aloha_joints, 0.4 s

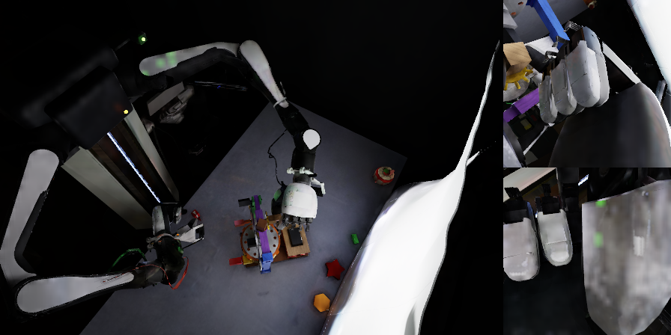R joints -39 -72 63 62 -75 100, 197 -18 43, 14 70 -70, 98 -19 1, 31, tips 11 98 78, 9 42 83, 20 75 15, 38 74 5, 55 71 -2. L joints 15 -64 88 83 -46 -29, 466 98 175, -44 -52 -73, 63 -76 16, 16, tips 23 -91 74, 22 -48 74, 18 -72 14, 37 -71 2, 52 -70 -7. Camera 555 -161 951, -28 41 -87, 83 56 0
[0.257, -1.123, 1.543, 1.440, -0.796, -0.503, 0.17, 0.023, -0.091, 0.074, 0.022, -0.048, 0.074, 0.018, -0.072, 0.014, 0.037, -0.071, 0.002, 0.052, -0.070, -0.007, -0.677, -1.263, 1.105, 1.083, -1.308, 1.752, 0.32, 0.011, 0.098, 0.078, 0.009, 0.042, 0.083, 0.020, 0.075, 0.015, 0.038, 0.074, 0.005, 0.055, 0.071, -0.002]

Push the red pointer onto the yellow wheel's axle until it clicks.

[0.356, -1.084, 1.475, 1.165, -0.822, -0.246, 0.00, 0.023, -0.091, 0.074, 0.022, -0.048, 0.074, 0.018, -0.072, 0.014, 0.037, -0.071, 0.003, 0.052, -0.070, -0.006, -0.677, -1.263, 1.105, 1.083, -1.308, 1.752, 0.37, 0.011, 0.098, 0.078, 0.009, 0.042, 0.083, 0.020, 0.074, 0.015, 0.038, 0.074, 0.005, 0.055, 0.071, -0.002]
